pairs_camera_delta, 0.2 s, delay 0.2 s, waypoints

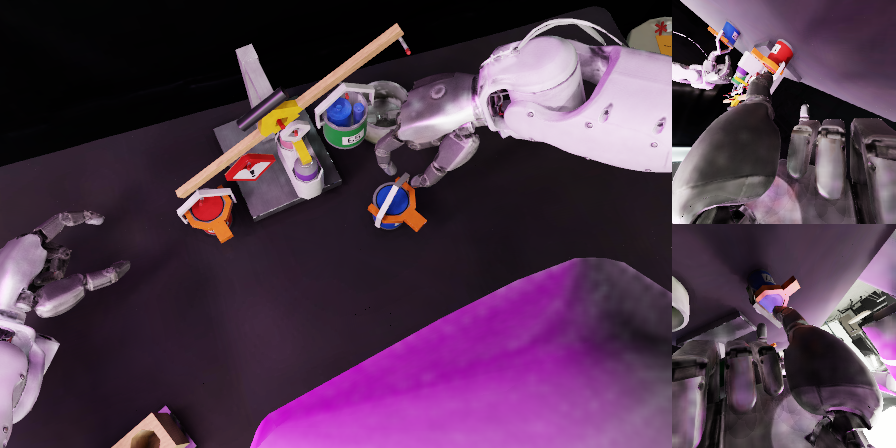R 96 -68 753, -18 58 79, 84 51 -18, 24, tips -41 -80 194, -38 -115 198, -24 -81 96, -2 -80 90, 17 -88 80. L -308 33 731, 64 -20 74, -56 -78 28, 65, tips -50 61 189, -50 142 195, -24 86 93, -4 87 86, 15 92 76. Camera 795, 0 -33 -94

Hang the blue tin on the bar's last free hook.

R: position x=-3 y=+10 z=+13 rotation rx=-0.1 ry=+0.0 rz=+0.3 grip=-24 thumb thumb_x=+5 thumb_y=-8 thumb_z=-4 index index_x=+3 index_y=+12 index_z=-5 | L: position x=+0 y=+0 z=+0 rotation rx=-0.1 ry=-0.3 rz=+0.6 grip=+2 thumb thumb_x=+0 thumb_y=+1 thumb_z=+0 index index_x=+0 index_y=-1 index_z=+0
